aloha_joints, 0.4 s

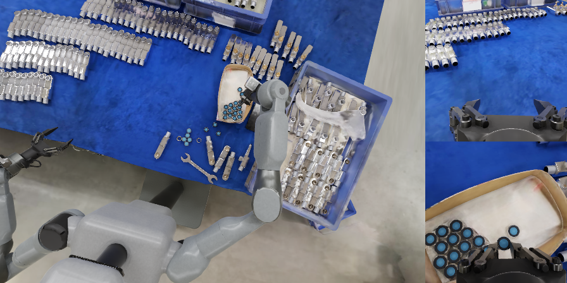R joints 44 51 -82 50 36 -25 -74, 683 -280 84, 18 25 -95, 95 -29 10, 21. L joints 133 -49 -112 -122 -52 36 50, 292 450 120, 75 -32 -58, -37 -93 3, 89. Camera 398 -209 1053, 4 1 -100, 26 -97 0
[2.323, -0.852, -1.948, -2.130, -0.907, 0.620, 0.876, 1.00, 0.763, 0.897, -1.434, 0.871, 0.631, -0.429, -1.298, 0.24]

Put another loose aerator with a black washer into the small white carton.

[2.323, -0.852, -1.948, -2.130, -0.907, 0.620, 0.876, 1.00, 0.702, 0.938, -1.435, 0.816, 0.637, -0.411, -1.263, 0.00]
